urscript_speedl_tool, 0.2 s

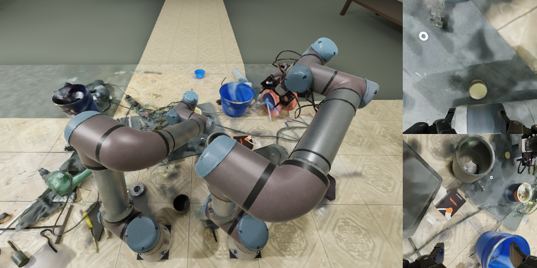R 319 532 651, -23 92 33, -71 -39 59, 87. L -130 831 695, -27 96 9, -51 -7 -86, 59. Camera 948, 0 77 63, 100 0 0

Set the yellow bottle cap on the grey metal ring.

speedl(in_tool([0.000, 0.000, 0.000, 0.00, 0.00, 0.00]), a=5) # right
rq_move(2) # right
speedl(in_tool([0.008, 0.003, 0.004, 0.01, -0.01, -0.01]), a=5) # left
rq_move(85) # left
